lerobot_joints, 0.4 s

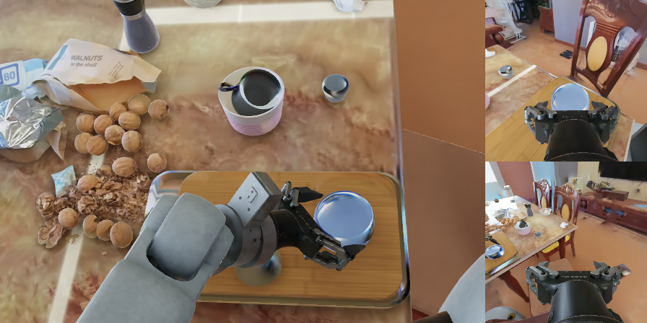R joints -143 48 110 122 54 -31 -50, 298 -450 298, 74 34 -59, 41 -91 -1, 102. L joints 68 -35 -1 -116 -21 28 39, 342 54 71, 21 -74 -64, -96 -27 0, 102. Camera -42 226 853, 56 -6 -82, -27 -96 -11
{"right_j1.pos": -142.9, "right_j2.pos": 47.7, "right_j3.pos": 110.1, "right_j4.pos": 121.8, "right_j5.pos": 53.6, "right_j6.pos": -30.6, "right_j7.pos": -50.2, "right_grip.pos": 100, "left_j1.pos": 68.4, "left_j2.pos": -35.2, "left_j3.pos": -1.2, "left_j4.pos": -116.0, "left_j5.pos": -21.4, "left_j6.pos": 27.5, "left_j7.pos": 39.1, "left_grip.pos": 100}

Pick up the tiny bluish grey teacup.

{"right_j1.pos": -142.9, "right_j2.pos": 47.7, "right_j3.pos": 110.1, "right_j4.pos": 121.8, "right_j5.pos": 53.6, "right_j6.pos": -30.6, "right_j7.pos": -50.2, "right_grip.pos": 100, "left_j1.pos": 68.3, "left_j2.pos": -35.3, "left_j3.pos": -1.2, "left_j4.pos": -116.0, "left_j5.pos": -21.3, "left_j6.pos": 27.5, "left_j7.pos": 39.1, "left_grip.pos": 61}
